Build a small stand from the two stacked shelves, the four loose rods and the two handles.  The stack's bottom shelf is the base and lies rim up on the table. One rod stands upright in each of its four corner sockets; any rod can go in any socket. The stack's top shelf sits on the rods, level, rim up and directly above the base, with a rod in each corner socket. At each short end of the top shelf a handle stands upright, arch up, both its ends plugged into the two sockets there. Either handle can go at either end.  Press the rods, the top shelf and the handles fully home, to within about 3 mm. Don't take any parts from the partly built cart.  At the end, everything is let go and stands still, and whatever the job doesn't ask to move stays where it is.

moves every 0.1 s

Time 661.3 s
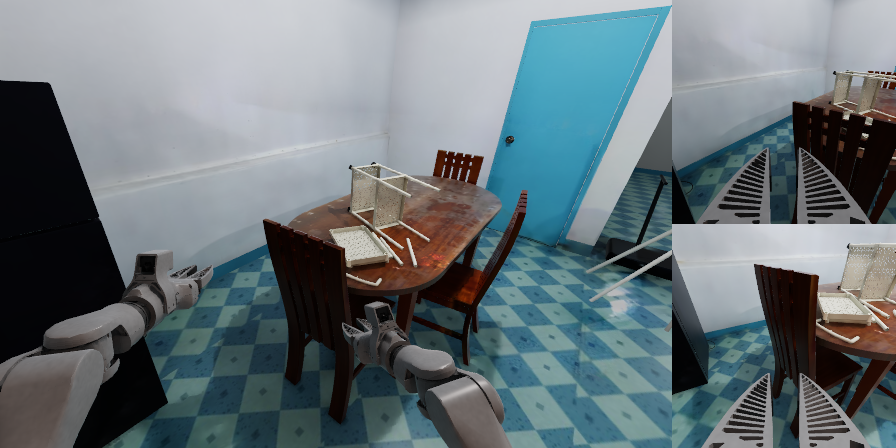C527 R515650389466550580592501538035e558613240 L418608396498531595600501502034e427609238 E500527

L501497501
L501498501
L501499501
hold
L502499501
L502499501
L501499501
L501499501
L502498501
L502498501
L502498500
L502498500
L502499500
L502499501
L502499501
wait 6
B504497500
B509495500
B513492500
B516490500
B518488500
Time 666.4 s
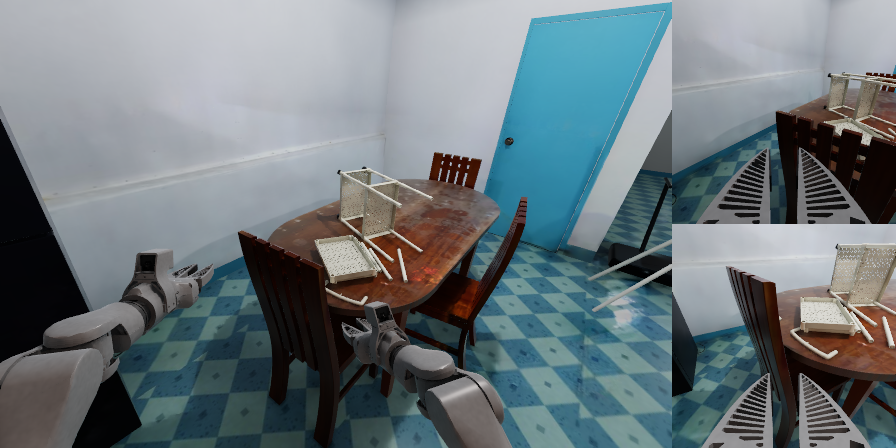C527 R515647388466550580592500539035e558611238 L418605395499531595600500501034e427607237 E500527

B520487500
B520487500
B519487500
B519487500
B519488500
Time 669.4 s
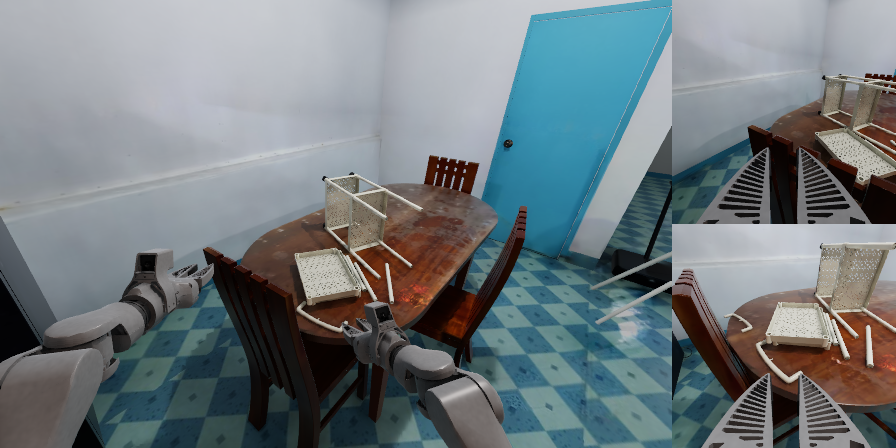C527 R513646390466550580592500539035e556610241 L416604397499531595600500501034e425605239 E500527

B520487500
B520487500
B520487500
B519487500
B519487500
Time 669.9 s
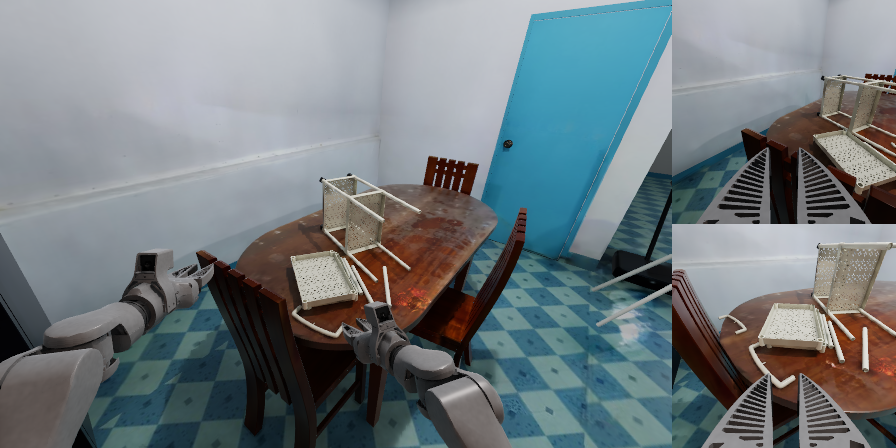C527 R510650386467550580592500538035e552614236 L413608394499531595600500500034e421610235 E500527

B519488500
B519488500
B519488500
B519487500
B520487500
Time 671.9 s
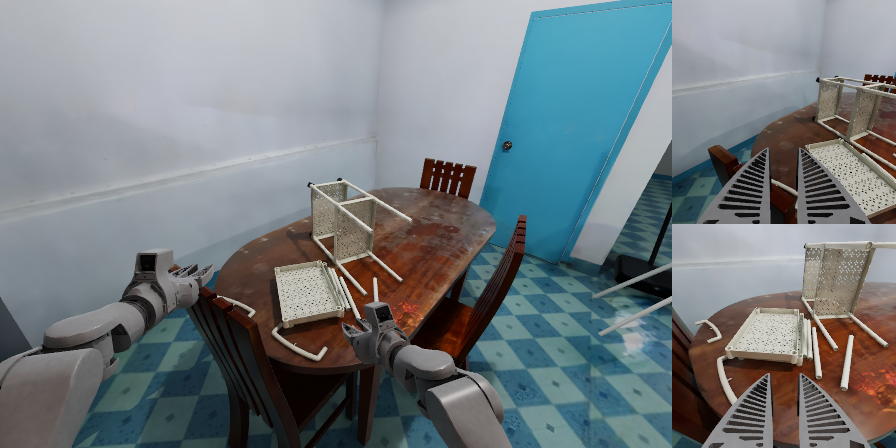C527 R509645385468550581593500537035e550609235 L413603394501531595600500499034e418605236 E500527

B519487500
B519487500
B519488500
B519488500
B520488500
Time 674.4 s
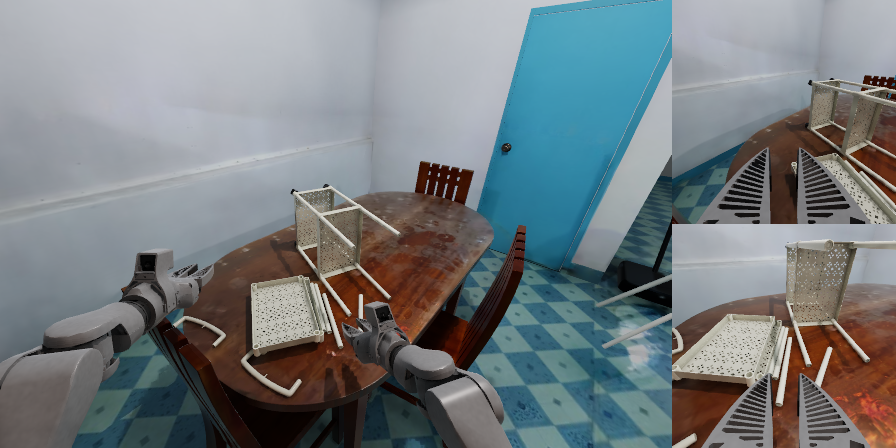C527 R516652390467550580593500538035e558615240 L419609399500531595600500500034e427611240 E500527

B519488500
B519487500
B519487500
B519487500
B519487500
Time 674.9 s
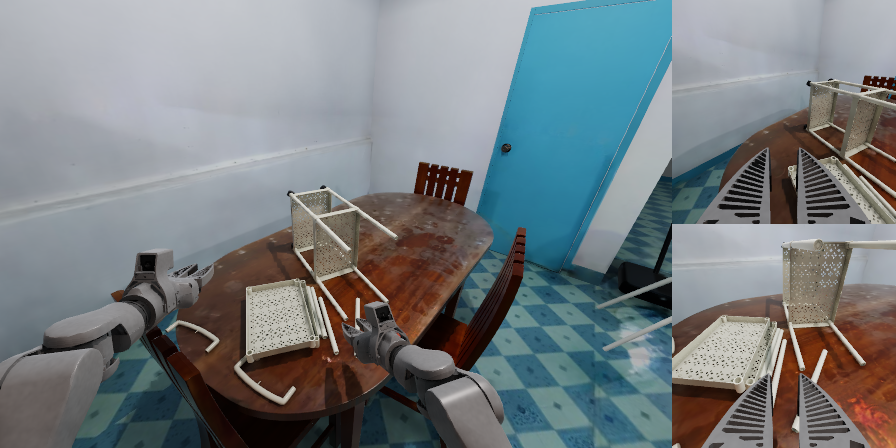C527 R514649386468550580593500537035e554613236 L417607395501531595600500499034e423609237 E500527

B519487500
B519487500
B520487500
B520488500
B520488500
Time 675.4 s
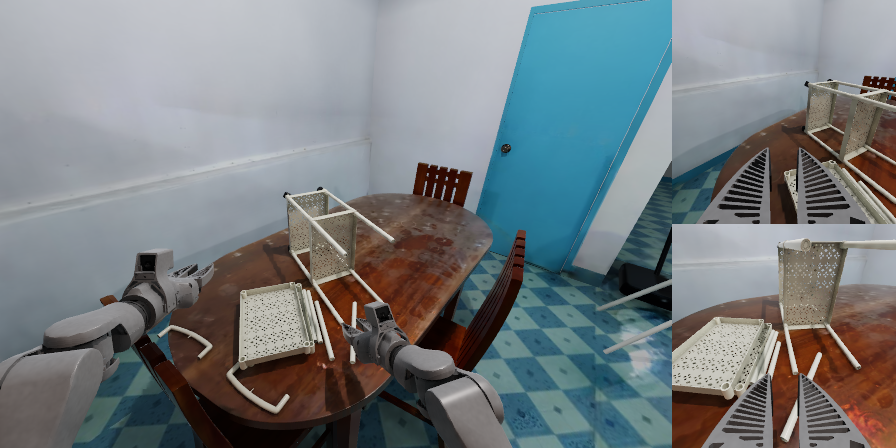C527 R513648389467550580593500538035e555611239 L416605397500531595600500500034e423607238 E500527

B520488500
B519487500
B519487500
B519487500
B519487500
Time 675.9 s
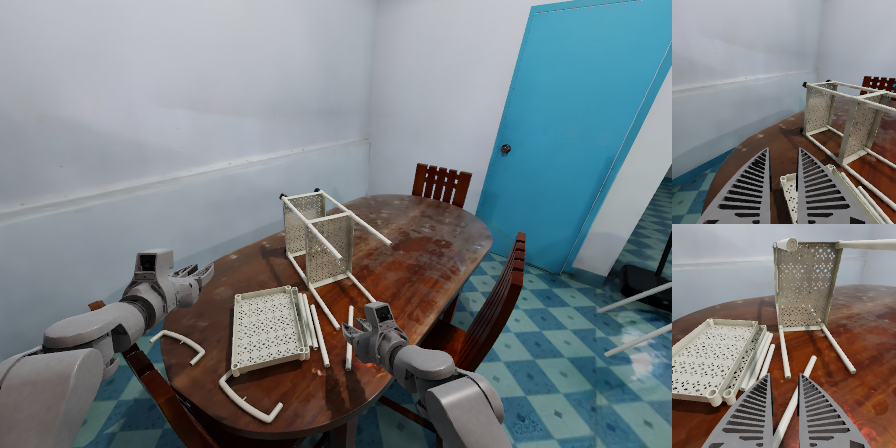C527 R508649386468550580593500537035e549612236 L412606395501531595600500499034e417608236 E500527

B519487500
B519487500
B520487500
B520487500
B520488500
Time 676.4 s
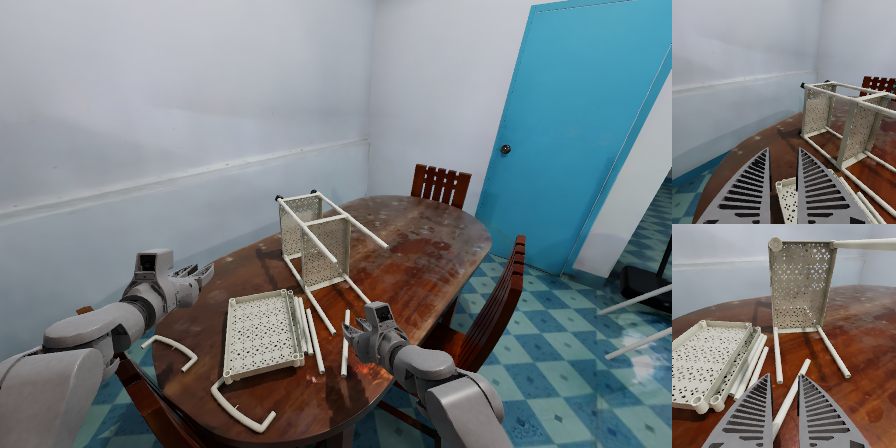C527 R516648390467550580593500538035e558611240 L419605398500531595600500500034e426607240 E500527

B520488500
B519488500
B519487500
B519487500
B519487500
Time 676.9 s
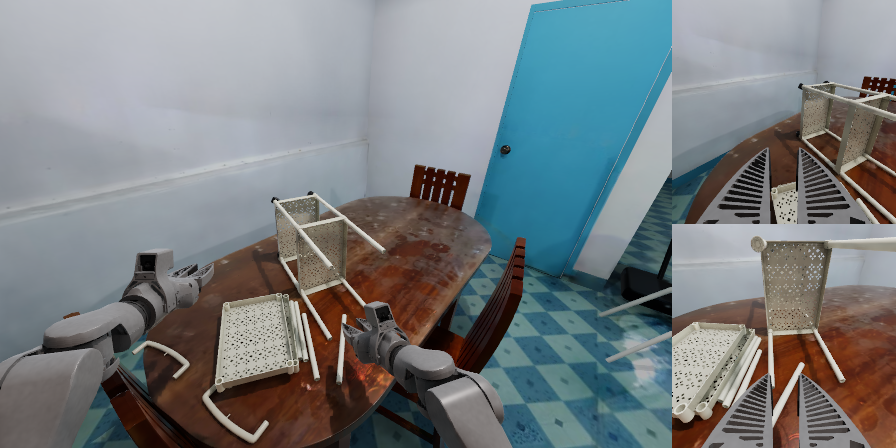C527 R513648388466550580592500538035e555611239 L416605396499531595600500501034e424607237 E500527

B515490500
B511493500
B507495500
B504497500
hold
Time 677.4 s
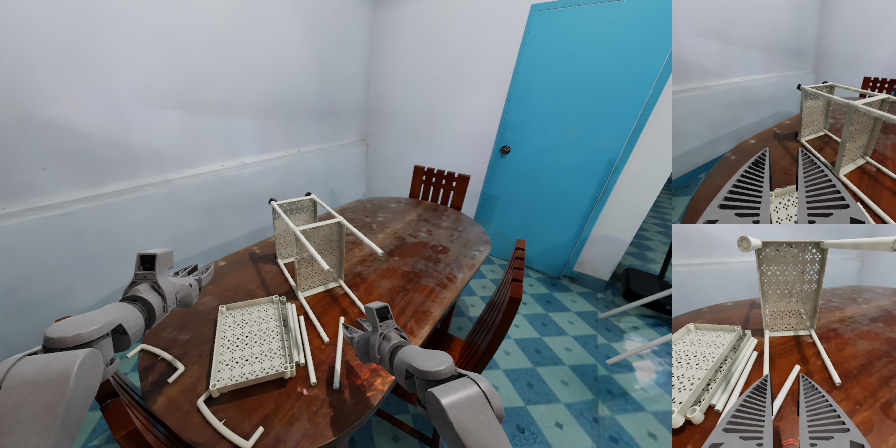C527 R512646388467550580592500538035e554610238 L415604396499531595600500500034e423606237 E500527

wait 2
R489502504500500498500
R478505509500500495500
R460507515501499495500
R448508519501498495500
R444505518502498498500
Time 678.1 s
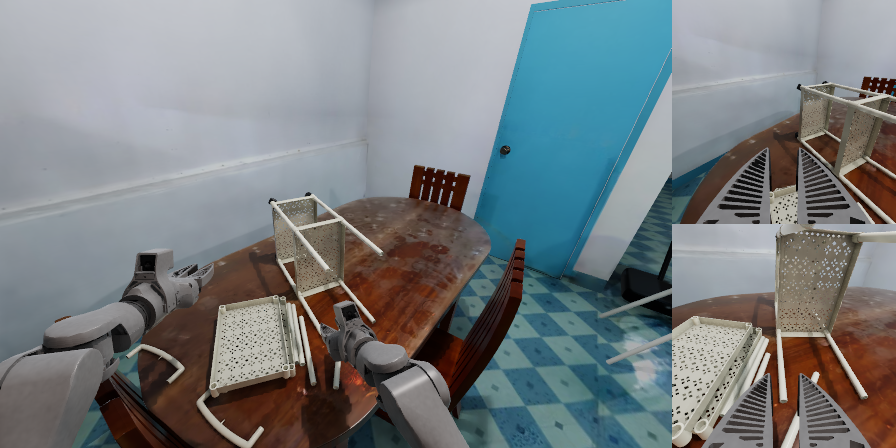C527 R497651392469552580591494540035e547609244 L415604396499531595600500500034e423606237 E500527

R447502517503498500500
R449505514502500501500
R450508513501502502500
R450511511500506504500
R451514509499510505500
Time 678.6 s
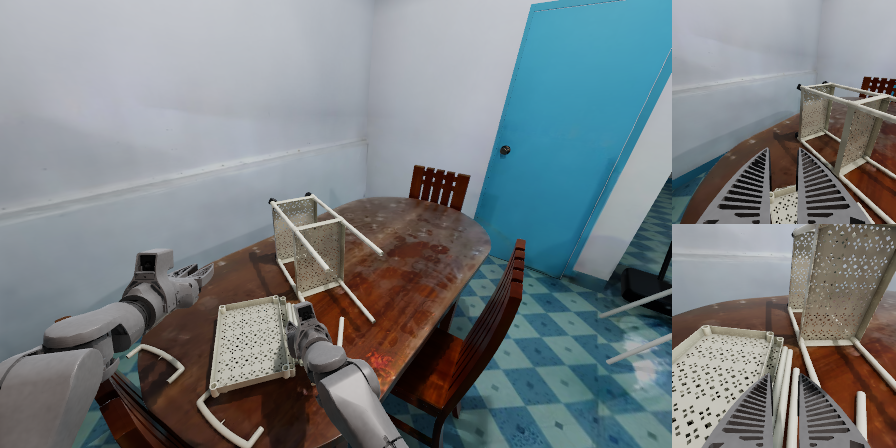C527 R473656398470550582593494537035e532603252 L415604396499531595600500500034e423606237 E500527

R460510504498509505500e475484516
R470505502498506504500e488490516
R491501505500504501500
R496499503
R498499500
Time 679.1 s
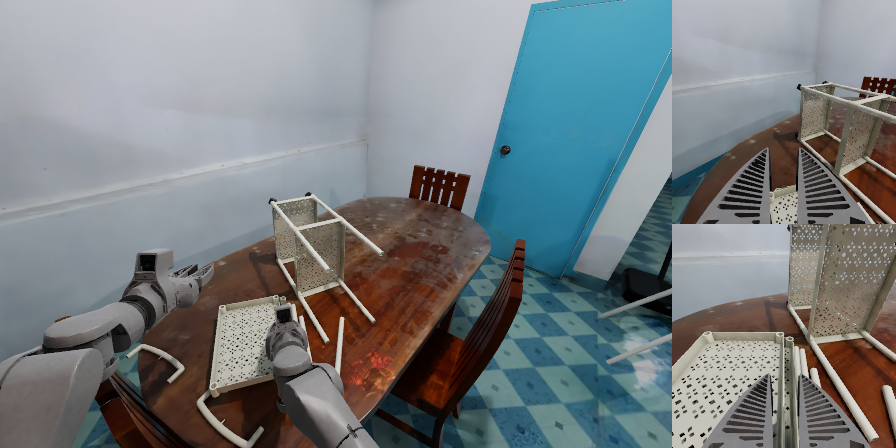C527 R461659400476550583596499528035e525598257 L415604396499531595600500500034e423606237 E500527

hold
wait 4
R497502505
R496505509
R496509513e505498520
R496513514500499501500e507498523
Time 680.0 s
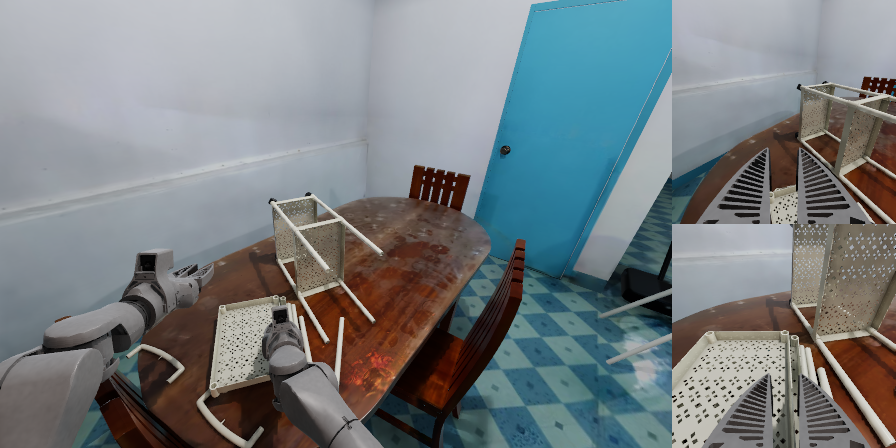C527 R458662401475550583596501528035e524597261 L415604396499531595600500500034e423606237 E500527

R504515513
R503515506
R501513502
R500509501e506501509
R500504501500500500466e509502508
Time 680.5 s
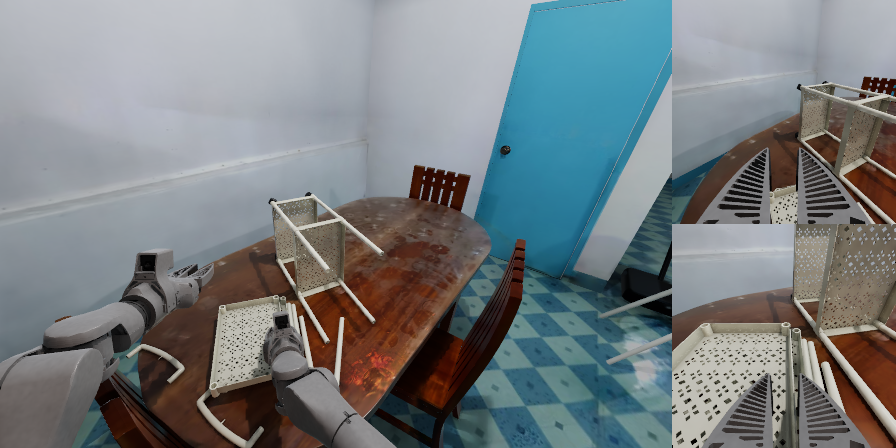C527 R458669403474550583596501529025e526597266 L415604396499531595600500500034e423606237 E500527

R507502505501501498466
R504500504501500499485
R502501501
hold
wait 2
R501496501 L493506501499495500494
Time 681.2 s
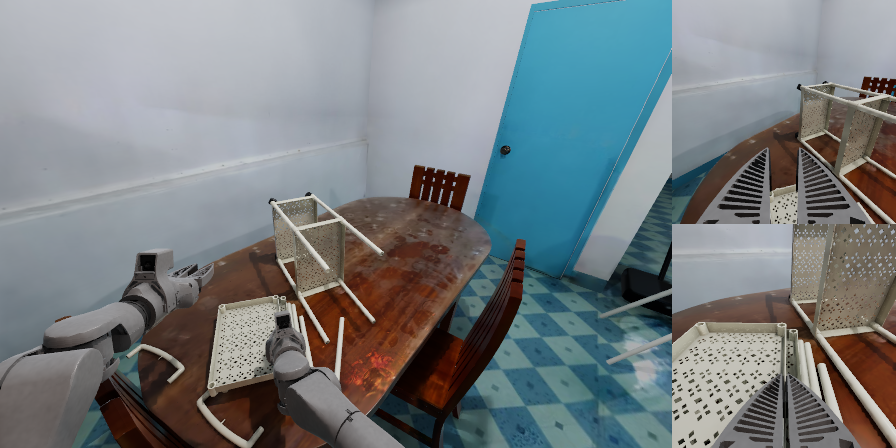C527 R459668404475549583596500529003e528597267 L414605396498531595600501502033e424606238 E500527

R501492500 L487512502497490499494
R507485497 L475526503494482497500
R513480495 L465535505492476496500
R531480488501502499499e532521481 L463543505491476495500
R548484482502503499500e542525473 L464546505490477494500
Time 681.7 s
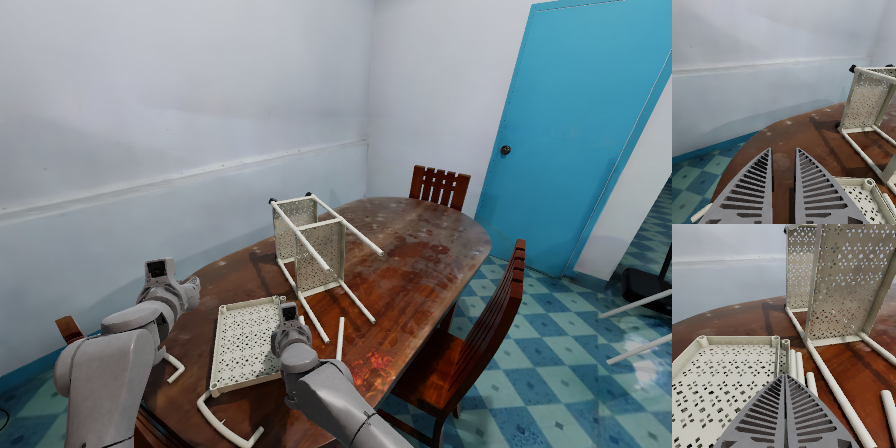C527 R466658402476548584596500528000e536603261 L398620397468543585593499536028e437609249 E500527

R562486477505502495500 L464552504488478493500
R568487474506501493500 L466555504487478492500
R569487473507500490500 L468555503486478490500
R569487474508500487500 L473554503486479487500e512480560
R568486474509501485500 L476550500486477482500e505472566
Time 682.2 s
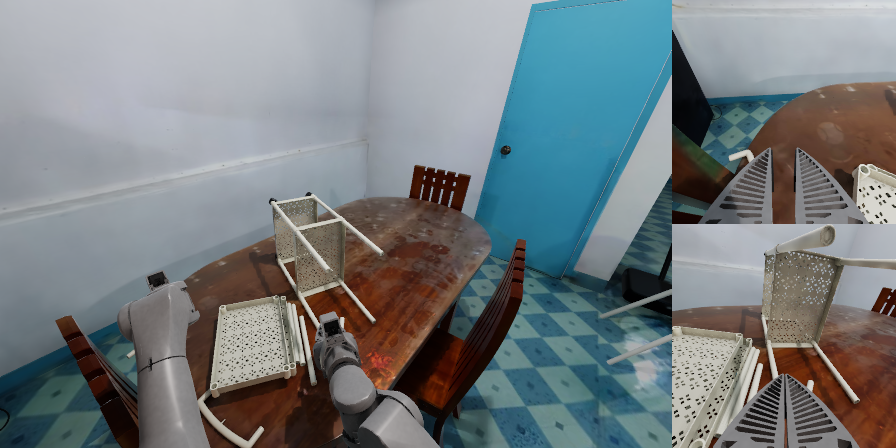C527 R494650392481540590595486526000e559611246 L380646396449564557574499567028e448605271 E500527

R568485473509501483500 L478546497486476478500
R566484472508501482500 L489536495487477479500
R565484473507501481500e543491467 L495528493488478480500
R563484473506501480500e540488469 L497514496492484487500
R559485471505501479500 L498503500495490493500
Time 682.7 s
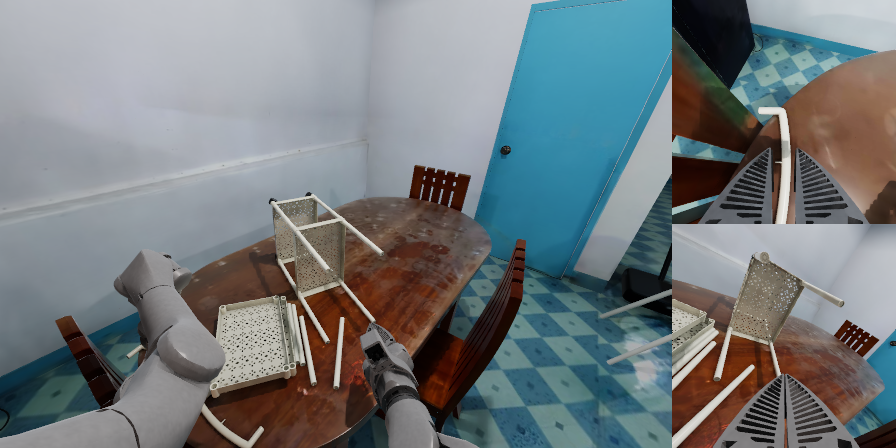C527 R528639378495529596585451519000e583607230 L371668387460590517539500592028e443587299 E500527

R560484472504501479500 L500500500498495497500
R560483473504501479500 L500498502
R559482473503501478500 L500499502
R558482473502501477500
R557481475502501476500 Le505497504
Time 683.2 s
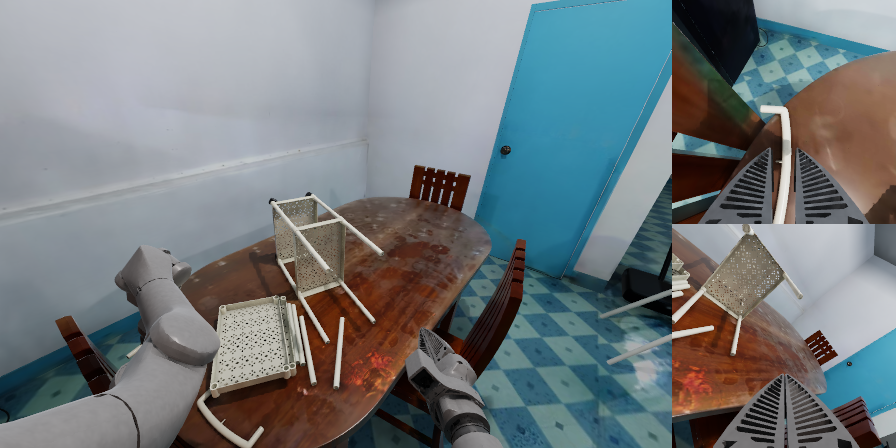C527 R557628366507522597561422513000e604594221 L370668386461591515537501593028e442584302 E500527

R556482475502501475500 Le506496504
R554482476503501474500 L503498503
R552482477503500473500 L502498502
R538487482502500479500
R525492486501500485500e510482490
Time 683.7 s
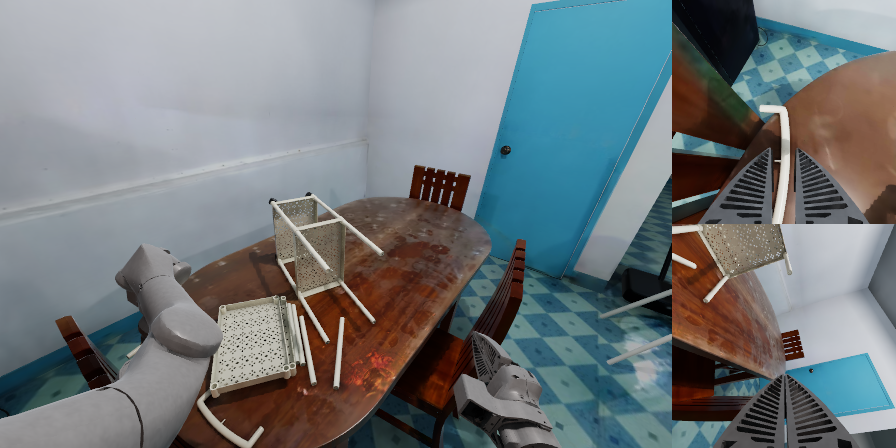C527 R581619357515512598527404508000e618579217 L371668387461591515537500593028e443583303 E500527

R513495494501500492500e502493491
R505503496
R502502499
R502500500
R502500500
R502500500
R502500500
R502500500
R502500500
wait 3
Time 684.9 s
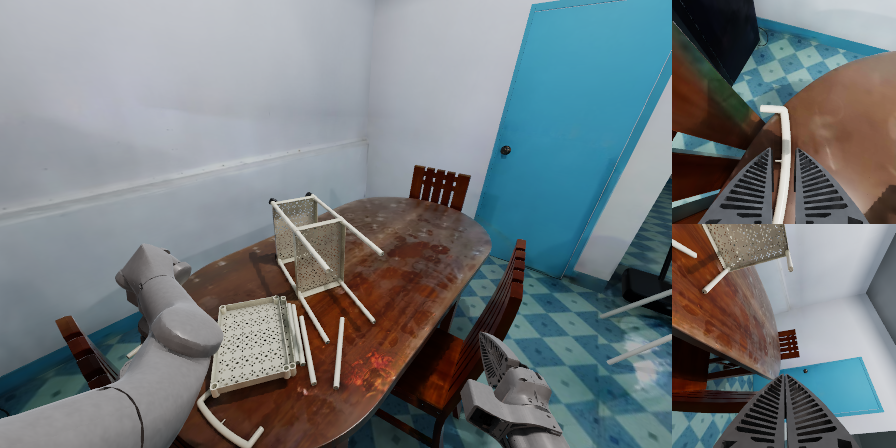C527 R583619356516511598522403508000e619577215 L371668387461591515537500593028e443583303 E500527

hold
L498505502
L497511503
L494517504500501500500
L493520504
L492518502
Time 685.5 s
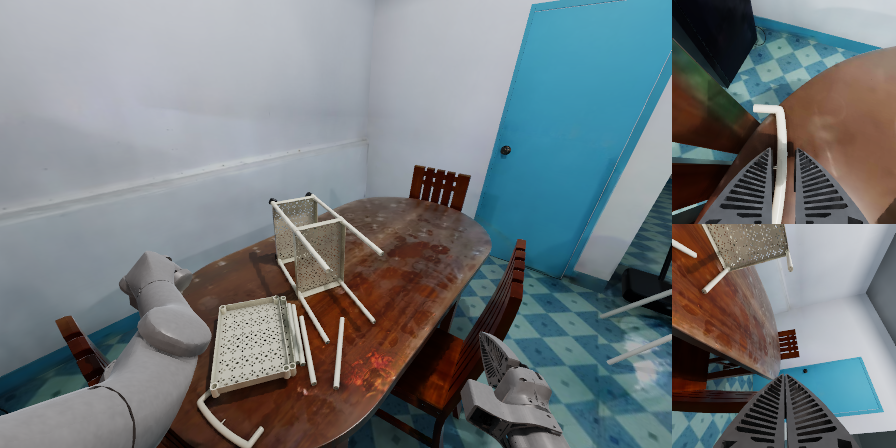C527 R583619356516511598522403508000e619577215 L370674389461591516538500593028e439583302 E500527

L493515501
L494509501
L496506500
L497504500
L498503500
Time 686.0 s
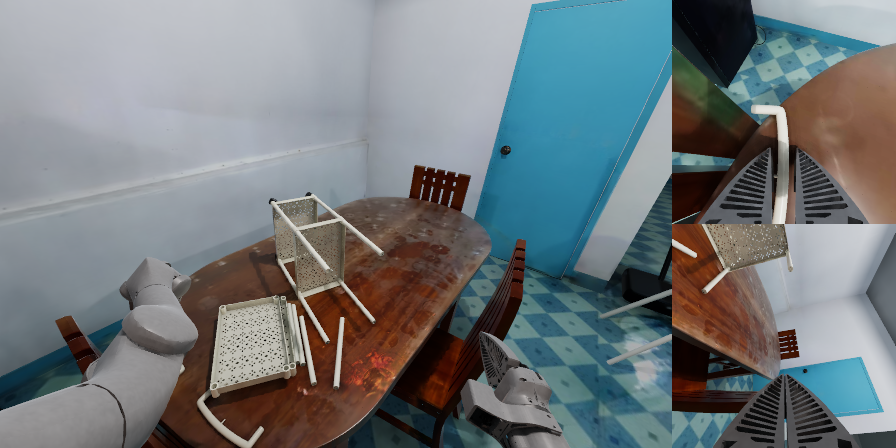C527 R583619356516511598522403508000e619577215 L367678390461591516538500593028e434582302 E500527

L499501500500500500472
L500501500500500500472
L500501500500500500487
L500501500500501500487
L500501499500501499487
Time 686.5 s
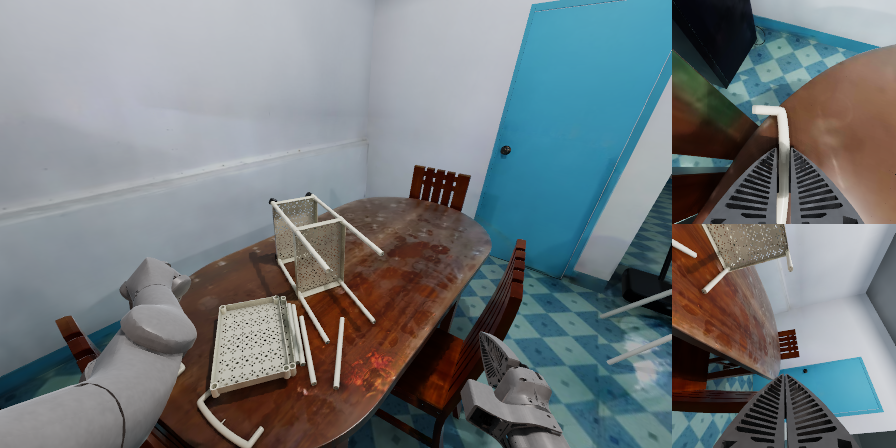C527 R583619356516511598522403508000e619577215 L367678390461591516538500593014e433582302 E500527

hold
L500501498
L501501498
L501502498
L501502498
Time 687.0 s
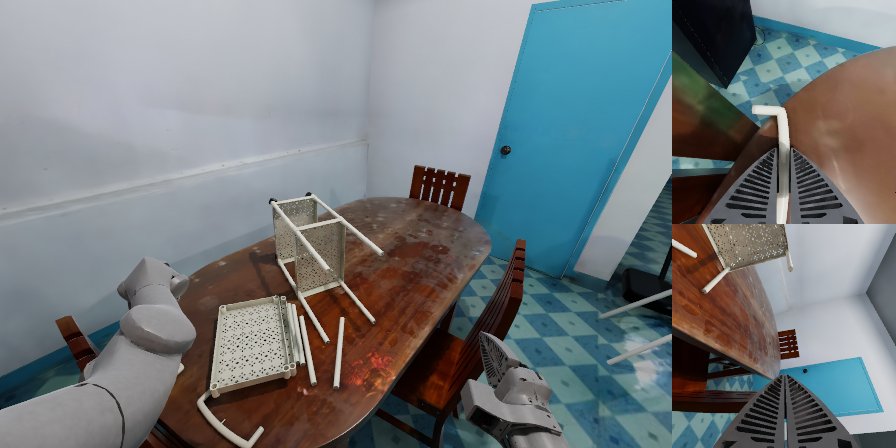C527 R583619356516511598522403508000e619577215 L366678390461591516538500593014e433582302 E500527

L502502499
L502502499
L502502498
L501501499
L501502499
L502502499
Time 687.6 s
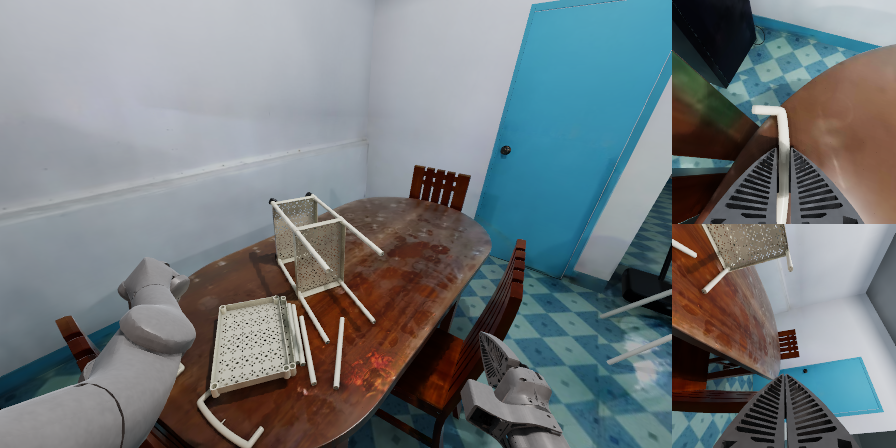C527 R583619356516511598522403508000e619577215 L367678390461591516538500592014e433582302 E500527

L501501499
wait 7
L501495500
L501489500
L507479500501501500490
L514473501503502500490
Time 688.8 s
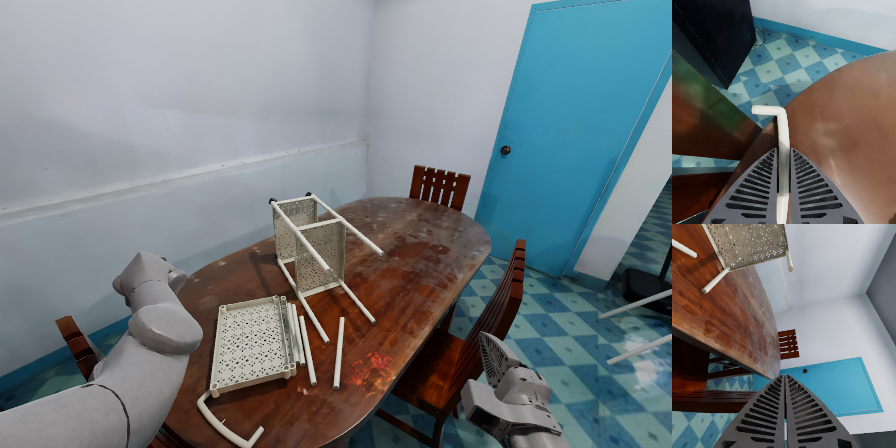C527 R583619356516511598522403508000e619577215 L367672389461590517539499592014e438583302 E500527

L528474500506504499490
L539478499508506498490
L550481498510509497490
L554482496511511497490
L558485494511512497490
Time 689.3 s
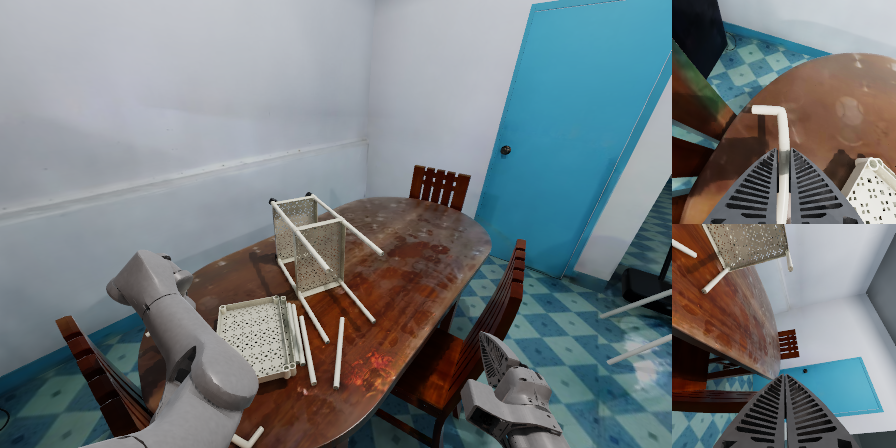C527 R583619356516511598522403508000e619577215 L387659391467587538551482584014e456593292 E500527

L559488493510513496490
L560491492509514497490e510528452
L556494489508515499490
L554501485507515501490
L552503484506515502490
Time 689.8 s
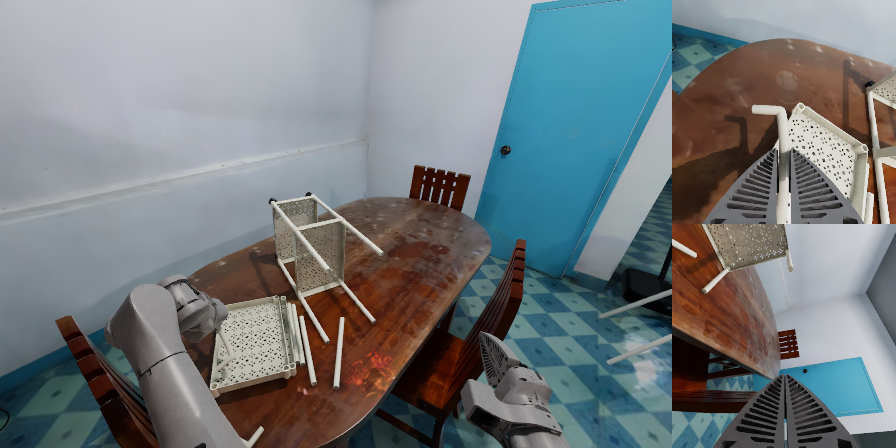C527 R583619356516511598522403508000e619577215 L415652391482579558568468566014e460604272 E500527

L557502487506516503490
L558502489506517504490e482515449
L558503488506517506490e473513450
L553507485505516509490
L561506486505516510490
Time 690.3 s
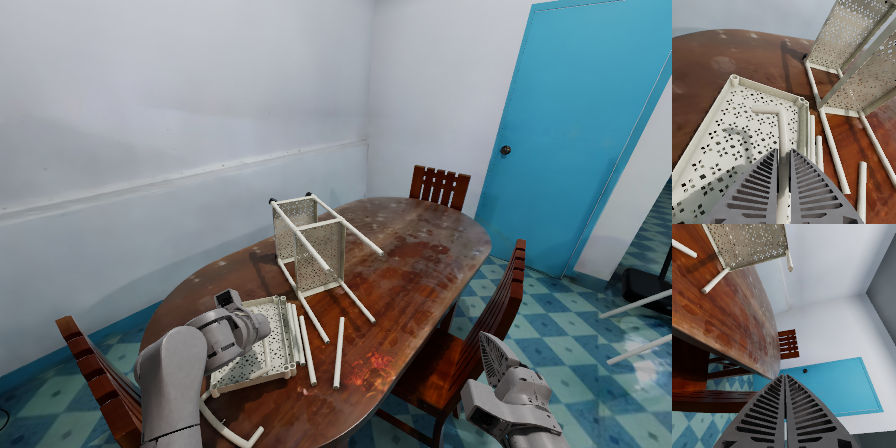C527 R583619356516511598522403508000e619577215 L452650388498570571589469533014e453610250 E500527

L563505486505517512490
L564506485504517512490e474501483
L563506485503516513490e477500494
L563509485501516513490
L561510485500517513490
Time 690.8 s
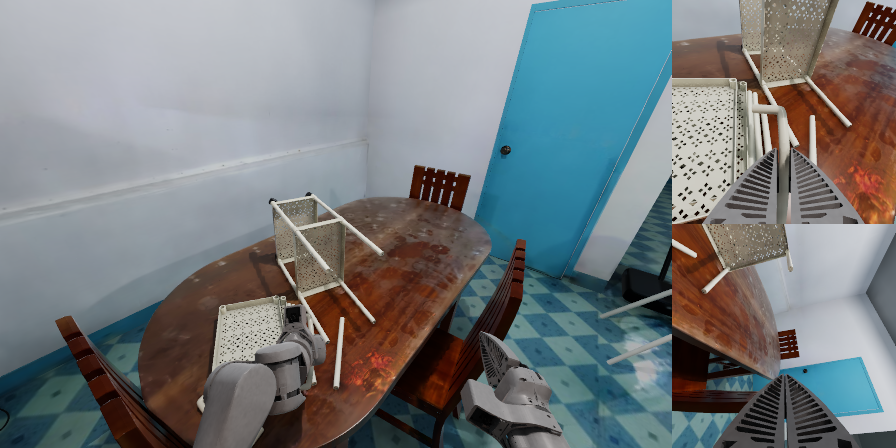C527 R583619356516511598522403508000e618577215 L488653380507567574599487502014e446610246 E500527

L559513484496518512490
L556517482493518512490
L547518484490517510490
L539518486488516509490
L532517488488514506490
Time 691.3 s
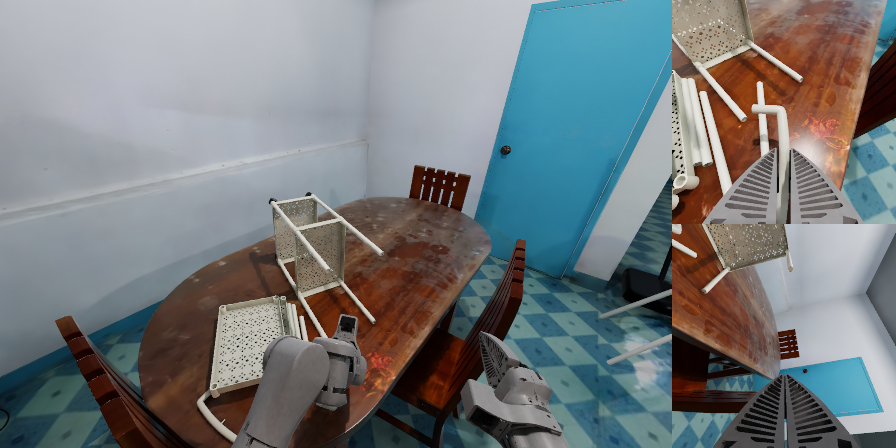C527 R583619356516511598522403508000e618577215 L513663370516580558596501473014e449608262 E500527

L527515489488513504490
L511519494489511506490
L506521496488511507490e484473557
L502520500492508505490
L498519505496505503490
